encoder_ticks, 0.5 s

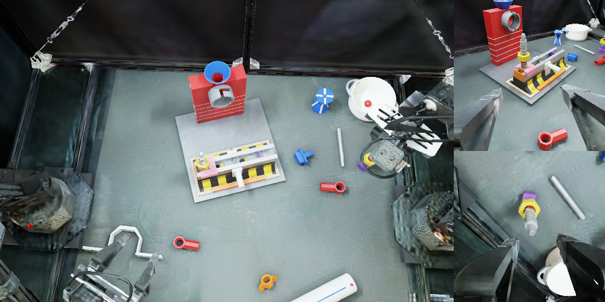R joints -47 -26 42 4 73 -101, 151 -314 153, -1 5 -100, 59 80 3, 36. L joints -60 16 31 62 108 -146, -101 197 184, 88 -47 -7, -47 -88 4, 58. Camera -180 24 943, 36 2 -93, 5 -100 0
1513,1749,2522,2088,2876,901,36,1363,2227,2397,2753,3275,393,58

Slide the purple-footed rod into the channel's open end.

1516,1758,2532,2056,2871,892,38,1363,2227,2397,2753,3275,393,59
